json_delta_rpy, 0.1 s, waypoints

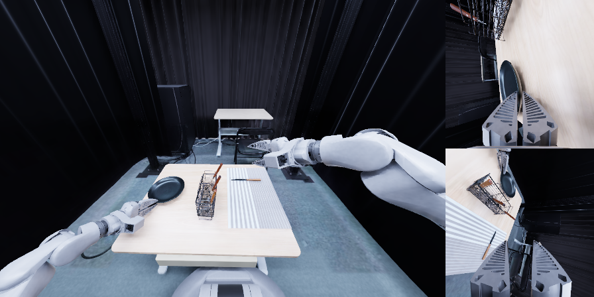R 500 -109 331, 73 46 -50, 42 27 87, 65. L 486 401 25, 82 -27 -50, -48 15 -86, 10. Base. Camera 39 25 625, 87 0 -50, 0 -100 0

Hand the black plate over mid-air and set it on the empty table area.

{"right": {"position": {"x": -0.1, "y": -0.1, "z": 0.4}, "rotation": {"roll": 0.5, "pitch": 0.2, "yaw": 0.2}, "grip": 0.55}, "left": {"position": {"x": -0.3, "y": 0.1, "z": 8.1}, "grip": 0.20}, "base": {"forward": -0.2, "left": 0.1, "turn_left": 0.0}}
